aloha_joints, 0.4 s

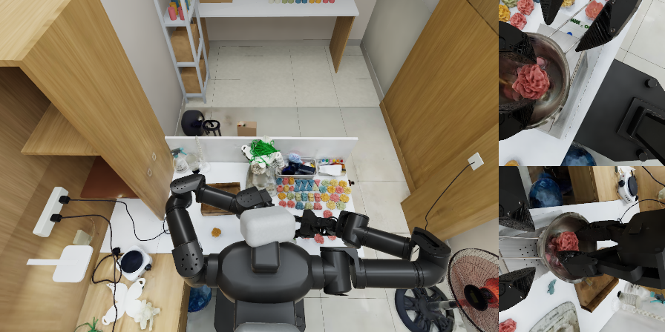R joints -15 -98 46 -149 -55 12 13, 255 -102 213, 22 75 -62, 96 -28 0, 49. L joints -88 27 -97 -133 -4 43 -81, 272 -22 201, -6 -6 -100, -43 90 -3, 47. Camera -144 30 1395, 53 3 -85, 2 -100 -2
[-1.539, 0.474, -1.693, -2.323, -0.061, 0.752, -1.420, 0.51, -0.256, -1.712, 0.796, -2.601, -0.952, 0.203, 0.218, 0.54]

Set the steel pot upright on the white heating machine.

[-1.525, 0.481, -1.706, -2.322, -0.070, 0.742, -1.404, 0.63, -0.362, -1.826, 0.578, -2.488, -1.509, 0.338, 0.506, 0.59]
